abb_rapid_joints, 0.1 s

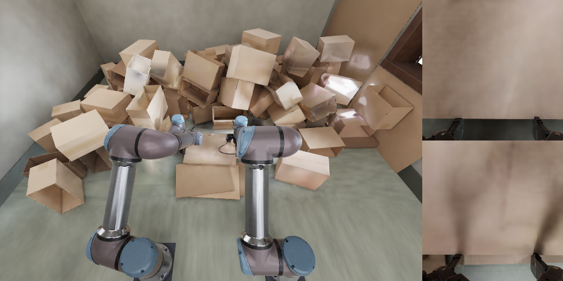R joints 88 -43 88 -135 -90 94, 691 -165 23, 0 -1 -100, 100 -8 0, 87. L joints 76 -41 84 -133 -90 -100, 721 231 24, 1 1 -100, -100 8 -1, 88. Camera -100 6 1046, 66 2 -75, -1 -100 -3
T_ROB_R: MoveAbsJ [88.5,-42.9,87.8,-134.7,-89.9,93.8], vmax, fine, tool0;
T_ROB_R: g_MoveTo 87.2;
T_ROB_L: MoveAbsJ [75.6,-41.0,83.7,-132.9,-90.1,-99.5], vmax, fine, tool0;
T_ROB_L: g_MoveTo 87.6;

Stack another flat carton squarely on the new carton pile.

T_ROB_R: MoveAbsJ [87.9,-40.8,83.1,-132.5,-89.3,92.8], vmax, fine, tool0;
T_ROB_L: MoveAbsJ [75.0,-38.5,78.6,-129.7,-90.3,-100.0], vmax, fine, tool0;
